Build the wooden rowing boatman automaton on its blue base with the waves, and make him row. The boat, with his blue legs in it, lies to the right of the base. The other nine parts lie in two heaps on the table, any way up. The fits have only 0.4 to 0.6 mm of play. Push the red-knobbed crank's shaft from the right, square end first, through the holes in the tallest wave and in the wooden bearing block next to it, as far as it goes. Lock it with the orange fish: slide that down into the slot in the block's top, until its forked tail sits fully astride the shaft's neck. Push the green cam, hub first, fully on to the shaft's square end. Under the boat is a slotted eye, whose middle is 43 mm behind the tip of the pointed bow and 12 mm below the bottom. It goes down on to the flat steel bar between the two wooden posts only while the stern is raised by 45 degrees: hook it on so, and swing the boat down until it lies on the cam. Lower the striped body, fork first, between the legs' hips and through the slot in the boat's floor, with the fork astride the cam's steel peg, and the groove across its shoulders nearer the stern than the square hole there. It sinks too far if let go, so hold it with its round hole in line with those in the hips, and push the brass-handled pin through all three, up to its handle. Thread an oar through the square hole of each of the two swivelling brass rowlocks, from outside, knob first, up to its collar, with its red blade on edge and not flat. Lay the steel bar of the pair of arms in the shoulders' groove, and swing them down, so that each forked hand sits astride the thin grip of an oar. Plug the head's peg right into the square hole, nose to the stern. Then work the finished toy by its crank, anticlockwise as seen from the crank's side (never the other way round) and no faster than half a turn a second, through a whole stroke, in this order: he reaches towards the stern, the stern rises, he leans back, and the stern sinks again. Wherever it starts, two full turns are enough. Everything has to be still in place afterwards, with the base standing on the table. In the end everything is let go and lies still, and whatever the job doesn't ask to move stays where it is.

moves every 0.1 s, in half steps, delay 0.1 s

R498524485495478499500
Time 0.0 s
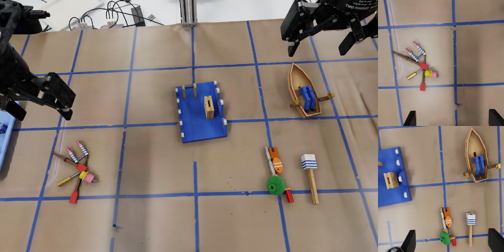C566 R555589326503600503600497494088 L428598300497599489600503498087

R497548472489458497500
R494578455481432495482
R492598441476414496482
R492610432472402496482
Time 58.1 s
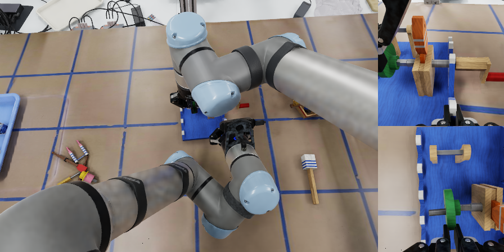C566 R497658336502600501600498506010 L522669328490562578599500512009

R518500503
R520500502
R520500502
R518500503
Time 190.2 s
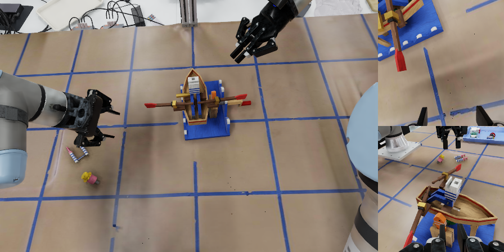C566 R526626359429553455450506586019 L438645317534593518472528408062

R501488532498498524500 L279572459484586559500
R500494516500500512500 L281574460478588556500
R500498507 L326582468478572541500
R499498503 L370592474483554529500
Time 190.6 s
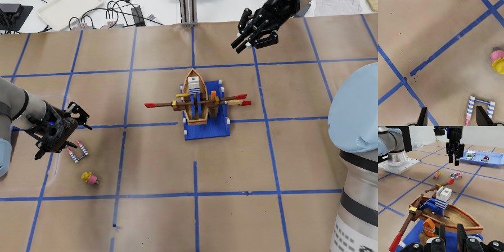C566 R526624365423543453448501586019 L412654312512599505437512423062

R499500503 L420574483487534517500
L454554490492520510500
L477534493496510505500
L490518495
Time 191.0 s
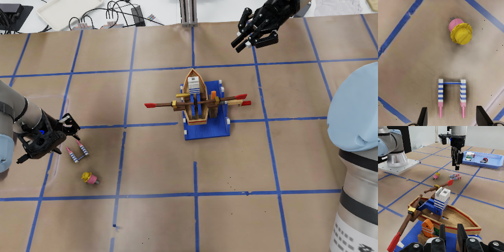C566 R526623365422542453448500586019 L400662310503600498424501436062

L496510498
L499506498
hold
hold
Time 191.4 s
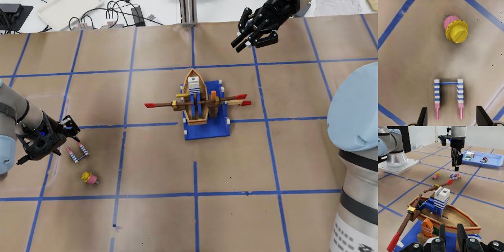C566 R526624365422542453449500586019 L399664310502600497423500437062

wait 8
L500518500
L500540500
L500556500
L501568497
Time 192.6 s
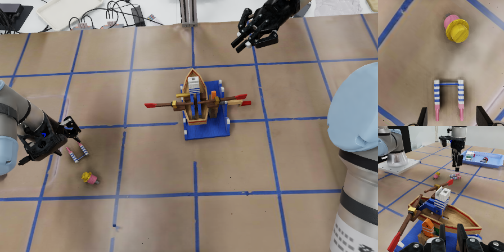C566 R526624365422542453448500586019 L399666310502600497423500437062

L501566497
L501562497
L501550497
L501540497
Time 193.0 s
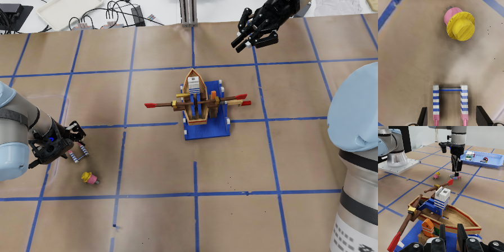C566 R526623365422542453448500586019 L399673309502600497423500437062

L502528499
L502518499
L502512499500500500460
L502508499500500500460
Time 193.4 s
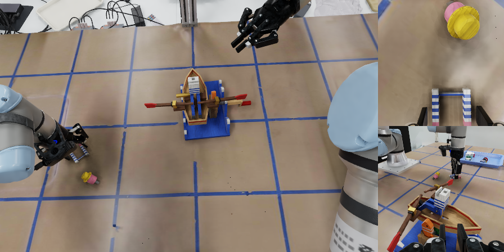C566 R526623365422542453449500586019 L399677309502600497423500437062

L502504499500500500460
hold
L499502498500500500460
L501500497500500500460
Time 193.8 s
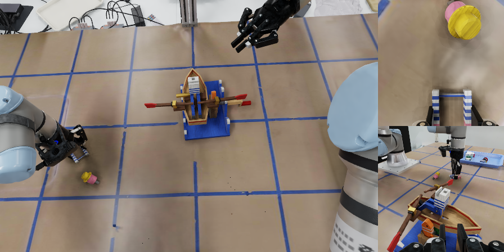C566 R526623365422542453449500586019 L399677309502600497423500437046

L501500497500500500460
L501500497500500500460
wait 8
L501470497
L502442499
L533404508501476502490
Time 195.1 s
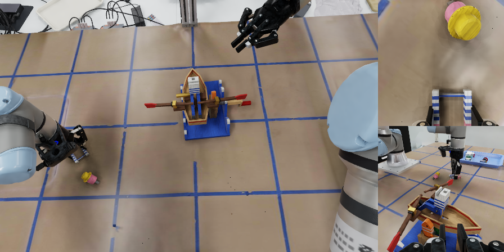C566 R526623365422542453449500586019 L399677309502600497423500437046

L563374523503454505490
L600366533506426506490
L625364541507406508490
L642370545511394507490
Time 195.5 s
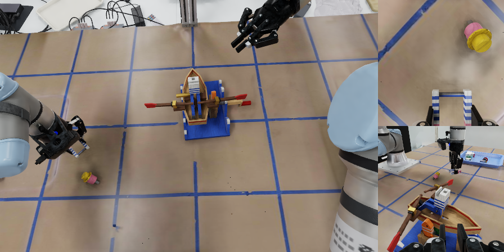C566 R526623365422542453449500586019 L406665311501600498434499425046

L653376547513386506490
L657384547514384503490
L660390548515382502490
L662398547518382499490
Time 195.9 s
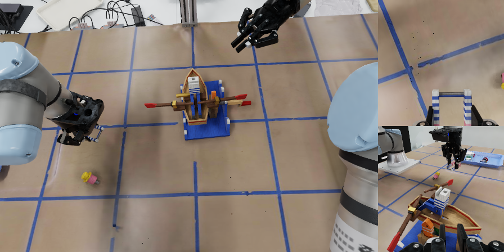C566 R526623365422542453449500586019 L423650317498600503475502403046

L663404548518382496490
L663412548519382493490
L663420548518382491490
L663428548518382487490
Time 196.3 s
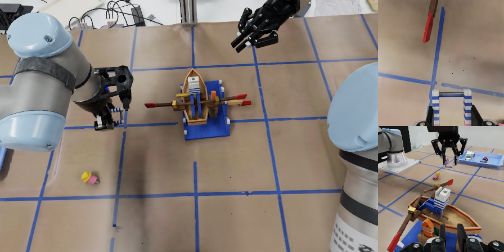C566 R526623365422542453449500586019 L443639323496600509524509403046

L660434548518382484490
L660442548519382481490
L660446548520382479490
L660454548519384477490
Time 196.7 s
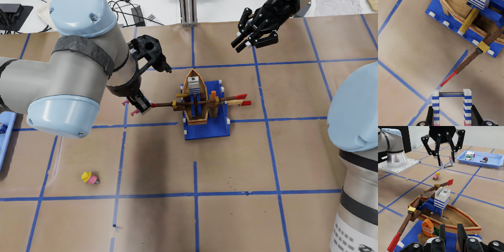C566 R526623365422542453449500586019 L462631328496599515567513427046

L660458548519384474490
L660468548517384471490
L661476549516386469490
L633506538513406471490
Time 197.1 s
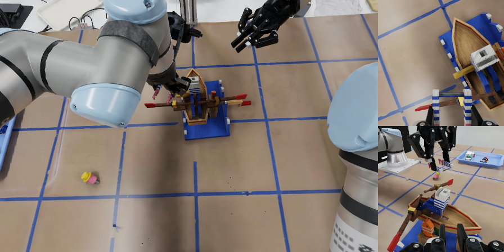C566 R526623365422542453449500586019 L479627334498598520592510463046

L608534528512426477490
L570536516507452484490
L543530509504470491490
L522518505501484495490
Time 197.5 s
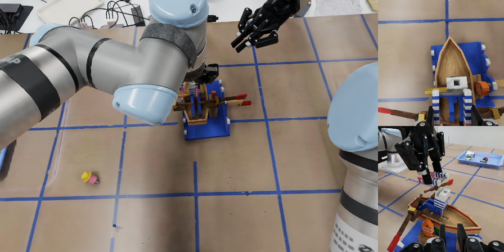C566 R526623365422542453449500586019 L495629338500597525600499502046

L509508504501492497490
L504502502
hold
hold
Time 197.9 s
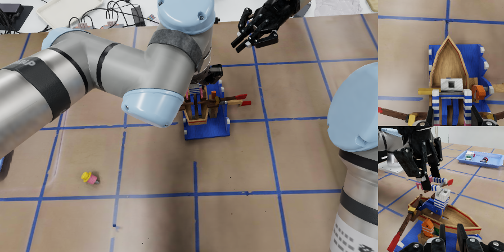C566 R526623365422542453449500586019 L497631338500597526600498507046

hold
L501498502503502501490
L501502502505502501490
L501502502505504501490
L500506500
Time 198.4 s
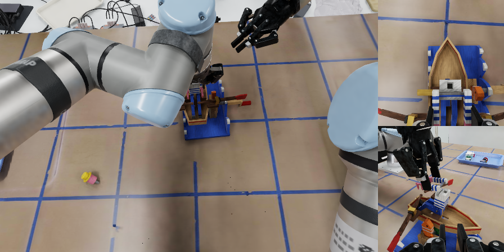C566 R526623365422542453449500586019 L498631339501596527600498507046

L499506498
L499506498
L499508498
L499508498
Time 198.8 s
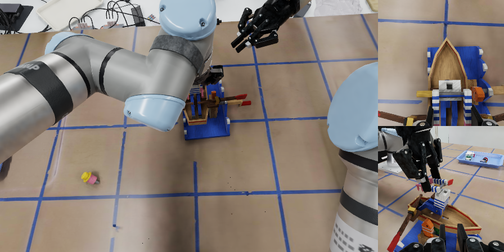C566 R526623365422542453449500586019 L498631339501596528600498506046

L499508498
L498510497
L498510497
L498510497
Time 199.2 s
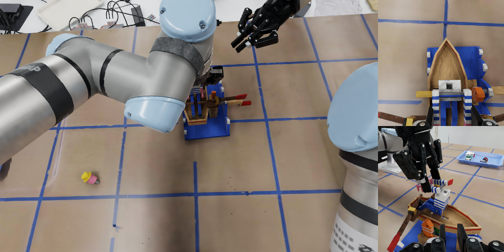C566 R526623365422542453449500586019 L498632339501596528600498506046

L498510497
L499510498
L499510498
L499510498
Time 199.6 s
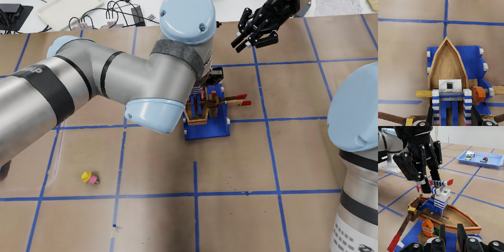C566 R526623365422542453449500586019 L498633339501596528600498506046

L498510497
L498510497
L498510497
L498510497
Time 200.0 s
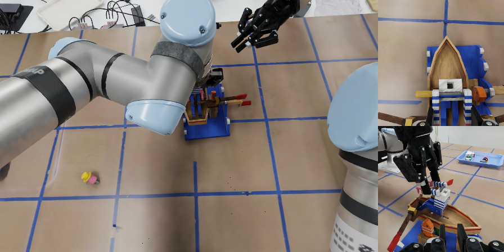C566 R526623365422542453449500586019 L498633339501596528600498505046

L499510498
L499510498
L499510498
L499508498
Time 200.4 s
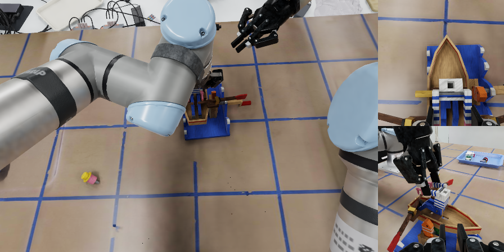C566 R526623365422542453449500586019 L498634339501596528600498505046

L498508497
L498506497
L498504497
L499504498
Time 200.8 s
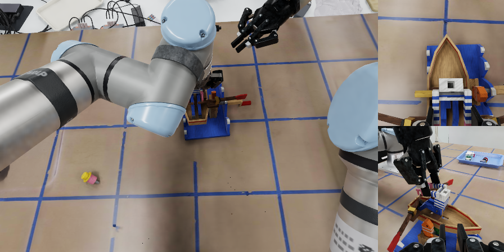C566 R526623365422542453449500586019 L498635338501596528600498505046

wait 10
L500502500505500501490
L500502500511500503490
L501504502518500503490
L501502502524500502490
L498502501529498501490
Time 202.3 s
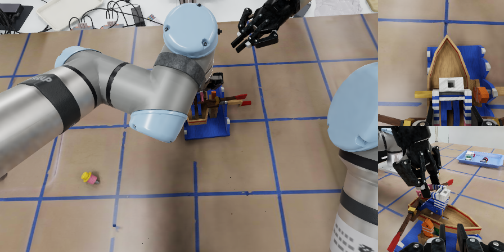C566 R526623365422542453449500586019 L498636338500595532600499505046

L498504501531498500490
L498504501529498501490
L498502501529498501490
L498502501527500502490
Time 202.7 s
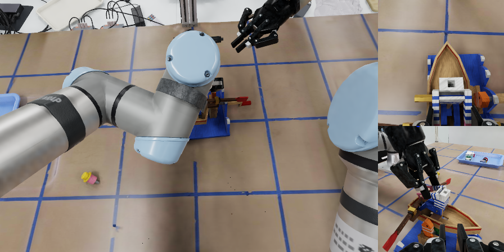C566 R526623365422542453449500586019 L498637339499590543600499506046

L498502501527500502490
L499502503524500502490
L499502503524500502490
L501502502517500501490
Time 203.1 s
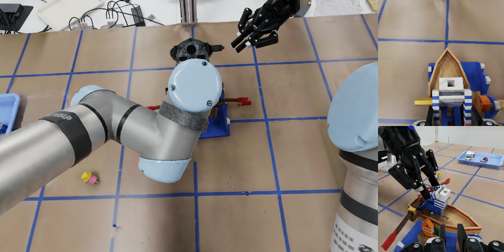C566 R526623365422542453449500586019 L498637339498585553600499506046

L501502502512500500490
hold
hold
hold
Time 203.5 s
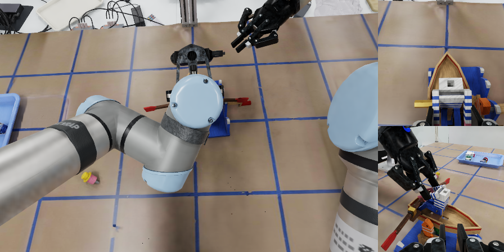C566 R526623365422542453449500586019 L498637339498581558600499506046

hold
hold
hold
L500500500498500501514
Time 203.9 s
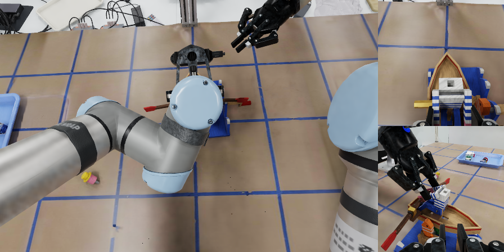C566 R526623365422542453449500586019 L498637339498581558600499506046

L500500500498500501511
L500500500498500501511
L500498500500500500511
L500498500500500500510
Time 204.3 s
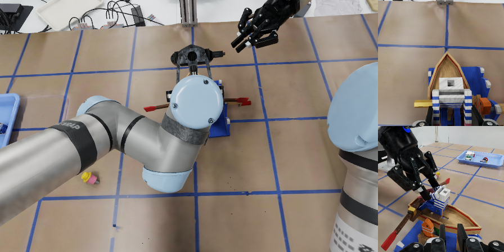C566 R526623365422542453449500586019 L498637339498582558600499506052

hold
hold
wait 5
L500476484
L498452466
